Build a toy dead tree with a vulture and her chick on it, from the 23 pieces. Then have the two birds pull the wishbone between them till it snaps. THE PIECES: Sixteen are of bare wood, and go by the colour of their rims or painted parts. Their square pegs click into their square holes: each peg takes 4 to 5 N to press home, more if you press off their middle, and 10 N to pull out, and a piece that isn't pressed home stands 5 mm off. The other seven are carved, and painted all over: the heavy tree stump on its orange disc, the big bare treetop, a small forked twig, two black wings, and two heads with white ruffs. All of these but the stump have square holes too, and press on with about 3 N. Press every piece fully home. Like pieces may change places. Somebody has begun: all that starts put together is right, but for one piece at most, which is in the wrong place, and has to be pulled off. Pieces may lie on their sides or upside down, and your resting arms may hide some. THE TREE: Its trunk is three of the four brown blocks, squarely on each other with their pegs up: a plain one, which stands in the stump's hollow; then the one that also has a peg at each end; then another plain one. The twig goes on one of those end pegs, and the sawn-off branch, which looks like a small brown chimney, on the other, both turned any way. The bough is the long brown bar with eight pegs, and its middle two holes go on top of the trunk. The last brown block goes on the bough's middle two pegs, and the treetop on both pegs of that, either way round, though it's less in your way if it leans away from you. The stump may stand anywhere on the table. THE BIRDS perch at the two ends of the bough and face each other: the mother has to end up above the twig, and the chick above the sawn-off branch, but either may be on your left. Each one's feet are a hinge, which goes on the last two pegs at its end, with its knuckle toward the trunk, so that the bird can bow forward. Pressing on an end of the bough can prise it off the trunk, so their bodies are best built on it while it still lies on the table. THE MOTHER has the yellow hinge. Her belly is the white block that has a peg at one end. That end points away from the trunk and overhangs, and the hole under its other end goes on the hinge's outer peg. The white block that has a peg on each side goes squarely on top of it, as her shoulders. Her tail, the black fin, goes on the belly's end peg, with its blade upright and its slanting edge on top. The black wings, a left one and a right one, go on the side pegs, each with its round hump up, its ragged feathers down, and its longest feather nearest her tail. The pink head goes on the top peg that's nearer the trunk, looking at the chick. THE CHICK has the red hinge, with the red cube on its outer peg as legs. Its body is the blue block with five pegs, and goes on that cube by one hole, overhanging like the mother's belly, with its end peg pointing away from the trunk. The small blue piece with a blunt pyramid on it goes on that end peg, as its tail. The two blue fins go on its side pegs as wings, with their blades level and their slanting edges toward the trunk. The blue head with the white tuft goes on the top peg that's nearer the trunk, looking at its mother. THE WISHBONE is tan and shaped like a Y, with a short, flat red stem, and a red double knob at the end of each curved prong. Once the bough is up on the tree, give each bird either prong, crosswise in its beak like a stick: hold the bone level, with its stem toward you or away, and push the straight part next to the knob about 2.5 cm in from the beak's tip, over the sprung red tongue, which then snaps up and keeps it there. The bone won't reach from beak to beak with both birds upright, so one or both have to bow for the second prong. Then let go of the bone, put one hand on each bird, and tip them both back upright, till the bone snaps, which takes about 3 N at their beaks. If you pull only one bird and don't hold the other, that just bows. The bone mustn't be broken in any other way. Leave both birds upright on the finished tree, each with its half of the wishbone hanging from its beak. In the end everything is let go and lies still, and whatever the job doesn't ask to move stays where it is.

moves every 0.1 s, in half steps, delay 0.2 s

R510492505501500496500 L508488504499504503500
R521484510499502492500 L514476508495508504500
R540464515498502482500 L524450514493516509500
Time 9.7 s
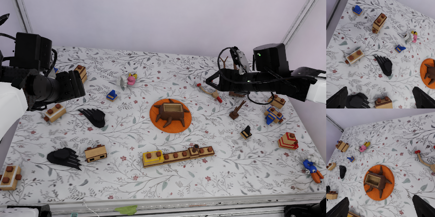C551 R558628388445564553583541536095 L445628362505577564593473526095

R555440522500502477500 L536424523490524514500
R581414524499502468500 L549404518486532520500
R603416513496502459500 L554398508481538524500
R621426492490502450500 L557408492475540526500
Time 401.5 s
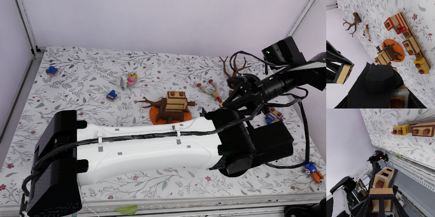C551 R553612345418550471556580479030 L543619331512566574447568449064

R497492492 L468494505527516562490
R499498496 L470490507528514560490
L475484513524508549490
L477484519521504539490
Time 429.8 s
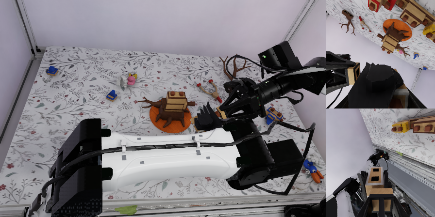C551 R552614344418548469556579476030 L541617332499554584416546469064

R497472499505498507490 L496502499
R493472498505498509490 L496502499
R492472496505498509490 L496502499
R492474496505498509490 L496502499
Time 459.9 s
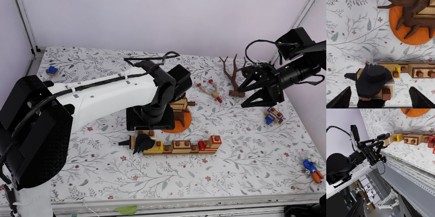C551 R564609355419553475557580483053 L506644351501597525599496510085

R539538565539496479500 L463486580499510498500
R540538564539494477500 L465482579501512496500
R544540563536494476500 L461482580502512495500
R548540561535492474500 L459486581503512497500
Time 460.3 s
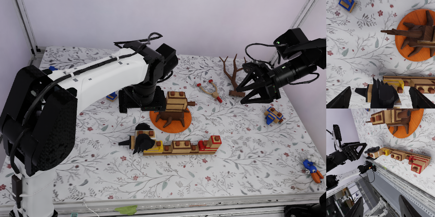C551 R569617364424563483564577495053 L499643364501597524599496512085

R552540560535492474500 L456490578503512497500
R554538559535490472500 L454492577505512496500
R558538560532488471500 L450492578507510495500
R558538560532486471500 L448492579507510495500
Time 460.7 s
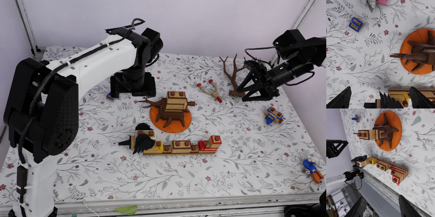C551 R576624372431572491572569507053 L492642376502597526599495512085

R563538556529484470500 L447494581511510494500
R566540552527484469500 L447496581511512496500
R567536550526484467500 L445498578511512496500
R569534549524482468500 L444496580513512495500
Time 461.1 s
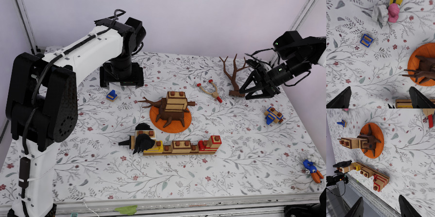C551 R584632381441580497579559519053 L482643386502596527599494512085

R572536546524480466500 L440498580515510494500
R574534545522480466500 L436498577516510496500
R579536541519480465500 L434500575516510496500
R579532541517478466500 L433500573516512498500
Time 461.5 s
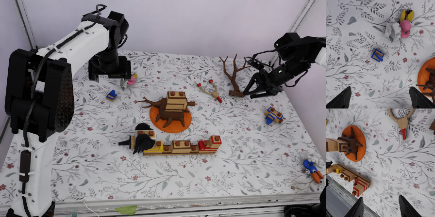C551 R593639387452588501584546530053 L472645396503596529599494511085

R580532539515478465500 L434502571516512498500
R581530536513476465500 L431504568516510498500
R584530531510476464500 L429504567518510498500
R583528529510474464500 L429504567519510499500
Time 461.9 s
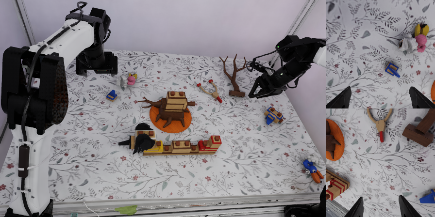C551 R604646393464593504586532540053 L460649404502595532599494510085

R586528526508474463500 L423504564519510499500
R587528523506474464500 L423506562520510501500
R587526523504474464500 L422506560520510501500
R586524520502474465500 L419506557520510501500
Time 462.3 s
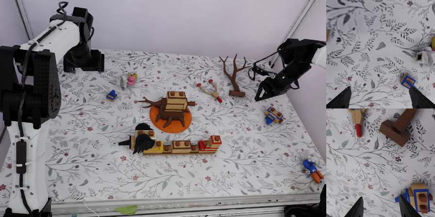C551 R615653397477597504585518550053 L448653410502594535599494510085

R583522517501474468500 L418506556520512501500
R579520513499474468500 L417506554520512503500
R564518511499480475500 L416504550520510503500
R548518510501484478500 L415504548521510505500
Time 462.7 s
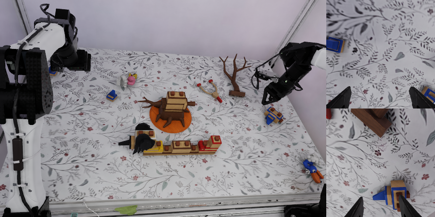C551 R626659400490599502580507559053 L435657415501592538599495509085

R535516508500488483500 L415504548519510506500
R524510508502492487500 L441496543518510504500
R518508504500494489500 L446494539518510504500
R515504501499498492500 L455492534516510503500
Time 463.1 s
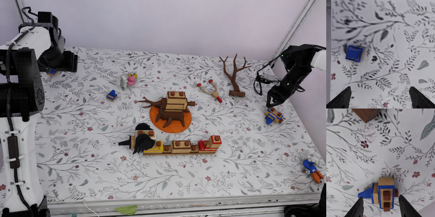C551 R632662401497600501576502565053 L422662418498591542600497509085

R515502499497498492500 L455494534516510503500
R514502497498500494500 L456498531514510503500
R514502497498500494500 L456496527514508503500
R510498498 L467488525513506502500
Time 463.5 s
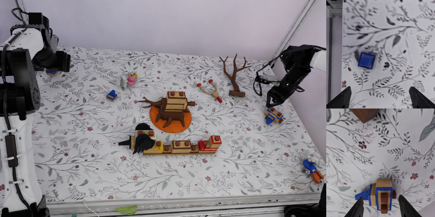C551 R633663401498600502575501566053 L416664420498590544600499508085

R508498497 L477486530515508501500
L483488530513508502500
L483494530513508502500
L481494530513506502500
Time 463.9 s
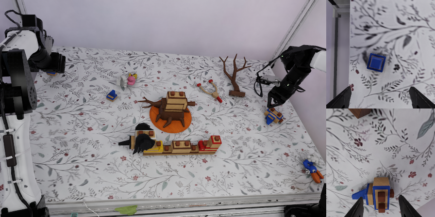C551 R634663401500600502575499566053 L412666421497589545600500508085

L479494529513506500500
L479492529513506500500
L481486528513506500500
L486482524513506500500
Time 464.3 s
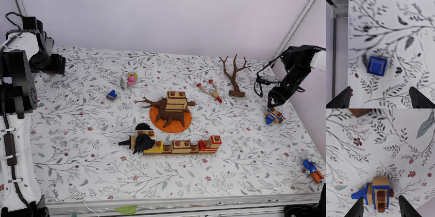C551 R634663401500600502575499566053 L411668422497589545600500507085

L489480523513506500500
L491478522511506500500
L490478521511506500500
L490480521511506500500
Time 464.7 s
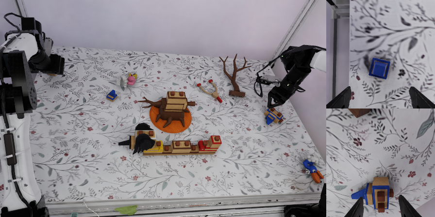C551 R634663401500600502575499566053 L410669422497589545600500507085

L493484515509504501500
L493490511506502500500
L498494507
L499496504
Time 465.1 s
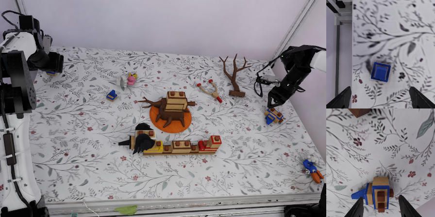C551 R634663401500600502575499566053 L409667424497587548600500505085

hold
hold
hold
R500514500 L503514509500500500474
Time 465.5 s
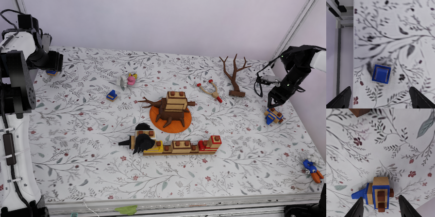C551 R634663401500600501575499566053 L409666425498587550600500505085

R500526500 L506526515500502500474
R500530500 L506530517500502500482
R501534502 L506532515
R500534506 L505524513
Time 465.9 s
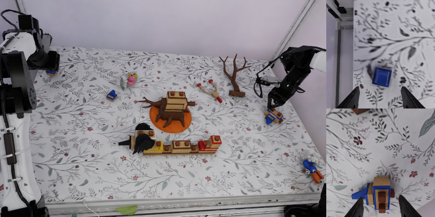C551 R635665400500600500575500566053 L408668427498586550600500505060

R499534509 L503516514
R499534509 L505512513
R499530509 L506512511
R500534506 L506512511
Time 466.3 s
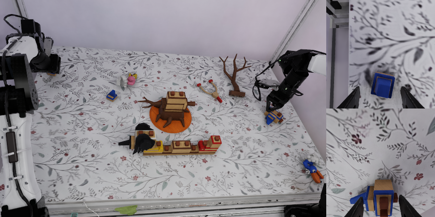C551 R635668400500600500575500566053 L408672428498587550600500505059

R500536506 L508514510
R501538504 L507514508
R499532504 L508510505
R501526504 L510506503
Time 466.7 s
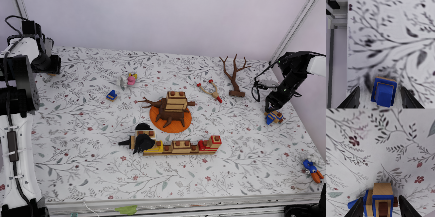C551 R634669400500600501575499566053 L407674430498587550600500505059

R501520504 L510500503
R501520502 L510498503
R501520502 L510498503
R501520502 L510500503
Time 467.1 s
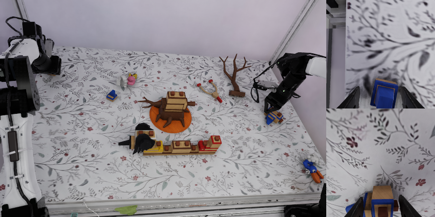C551 R634671401500600501575499566053 L407675430498587550600500505059

R500518500 L509500501
R500512500 L509500501
R501504502 L506502500
hold
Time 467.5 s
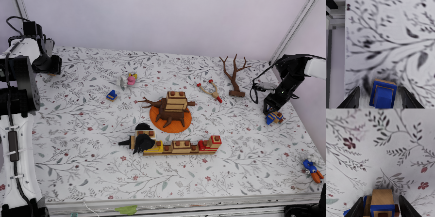C551 R634673401500600501575499566053 L408675430498586550600500504059

hold
L495502498
L497502497
L497502497
L497502497
L497502497
L497502497
L497502497
R501498502500500500465 L497502497498498501460
R501498502500500500465 L497502497498498501460
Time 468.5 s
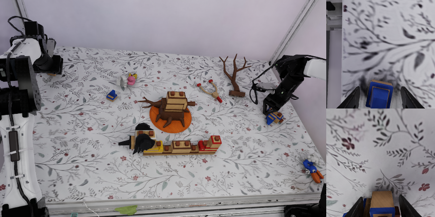C551 R634673401500600501575499566053 L409675431498586550600500504059

R499498503500500500477 L497502497498498501460
R499498503502500499488 L497502497500500500470
R499498503500500500488 L499502498500500500470
R499498503500500500488 L499502498500500500470
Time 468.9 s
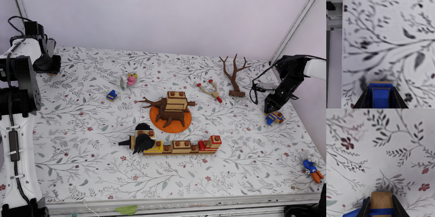C551 R635673401500600501575499566031 L409675431498586550600500504031

R499496503
hold
hold
hold
hold
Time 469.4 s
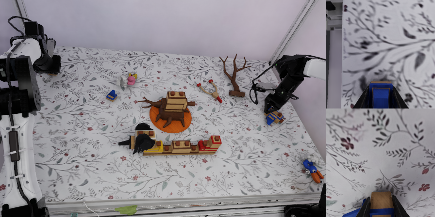C551 R635673401500600501575499566031 L409675431498586550600500504031

hold
hold
hold
hold
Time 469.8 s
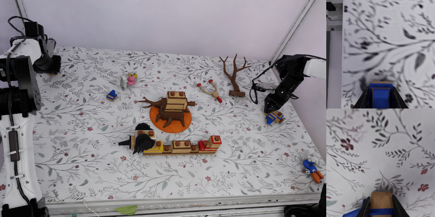C551 R635673401500600501575499566031 L409675431498586551600500504031

R500484500 L501486497
R500470500 L501472497
R490448495503506501490 L513446495496500499490
R479434489503514501490 L526420495494500500490
R466432478503524503490 L549406493492500501490
R457426475508532504490 L570406494492500503490
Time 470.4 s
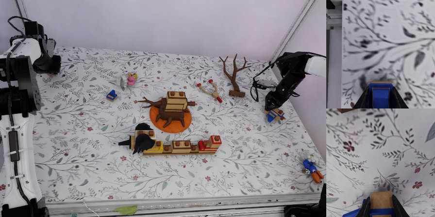C551 R635671402500600501575499566031 L409674430498587549600500504031

R449422476510536505490 L588418485488502502490
R448430474511538507490 L594422476486500503490
R452446467507540508490 L587414475491498503490
R454458461505542509490 L579420471491496505490
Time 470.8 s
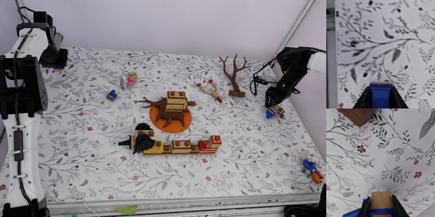C551 R630663401500600504583498556031 L419666429498590544600501502031

R454464457504544511490 L578422469491496505490
R453464460505544513490 L578410476498496507490
R454464461505544513490 L581404483503496509490
R452464462506542515490 L584418484507496508490
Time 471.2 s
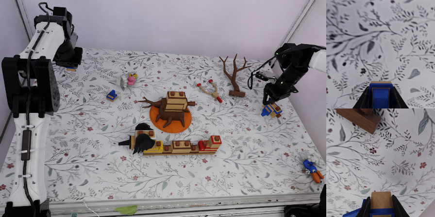C551 R624657397499600507591498542031 L432661426497593537600503500031

R454468461506542515490 L584416491512496509490
R454470461506542515490 L582414498516496509490
R455470463506542515490 L582414502520496508490
R453472466506542517490 L580416505524496506490
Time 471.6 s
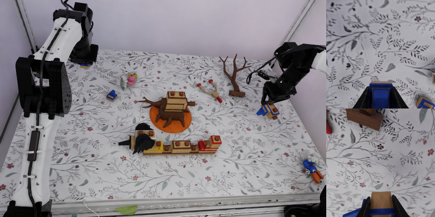C551 R618653393497600509597501524031 L446655424494593537600506499031

R455474465506542517490 L582412508527496505490
R457474463506542517490 L581406513533494503490
R457474465506542517490 L583406518537494501490
R457474465507542519490 L585414518536494500490
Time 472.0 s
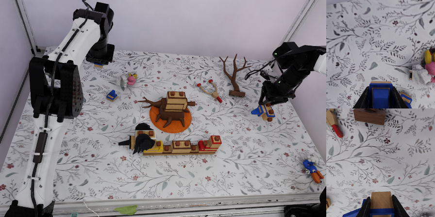C551 R613650388494599511600505507031 L460650423492591541599510498031

R459478464505542519490 L585416518537494497490
R461480463503542520490 L585416518538494494490
R461480463503542520490 L585412516540494494490
R461482463503540520490 L586406515543494491490
